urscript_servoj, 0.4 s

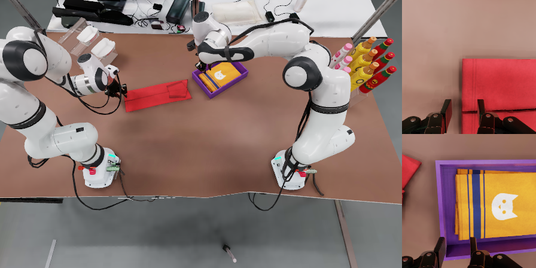R joints 21 37 29 -84 -25 113 22, 516 -61 175, 7 -10 -99, 59 -80 12, 34. L joints 15 10 -23 -155 -16 166 -5, 409 473 39, 4 -13 -99, 27 -95 14, 32. Camera -245 -20 1088, 36 -1 -93, 1 -100 1
servoj([0.3696, 0.6530, 0.5020, -1.4712, -0.4447, 1.9760, 0.3795]) # right
rq_move(153) # right
servoj([0.2671, 0.1697, -0.3932, -2.7085, -0.2865, 2.8955, -0.0916]) # left
rq_move(161) # left

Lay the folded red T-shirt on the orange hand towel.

servoj([0.4139, 0.7768, 0.5187, -1.3922, -0.3884, 2.0541, 0.4645]) # right
rq_move(155) # right
servoj([0.2671, 0.1697, -0.3932, -2.7076, -0.2865, 2.8946, -0.0916]) # left
